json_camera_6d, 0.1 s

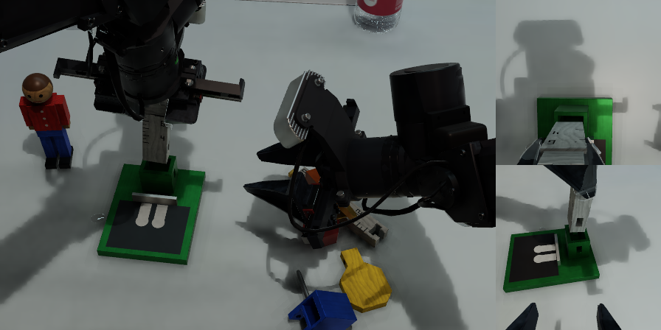R 17 8 694, -87 4 49, 30 -74 60, 40. L -93 -53 694, -3 31 95, 99 15 -1, 25. Camera 623, 0 -63 -77
{"right": {"position": [0.017, 0.008, 0.694], "rotation": [-0.387, -0.671, -0.632, 0.304, -0.740, 0.600], "gripper": 0.040}, "left": {"position": [-0.093, -0.053, 0.694], "rotation": [0.148, -0.938, 0.314, 0.988, 0.152, -0.014], "gripper": 0.025}}

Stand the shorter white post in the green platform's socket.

{"right": {"position": [0.016, 0.009, 0.694], "rotation": [-0.386, -0.673, -0.631, 0.300, -0.738, 0.604], "gripper": 0.041}, "left": {"position": [-0.094, -0.051, 0.698], "rotation": [0.157, -0.937, 0.311, 0.986, 0.165, 0.000], "gripper": 0.000}}
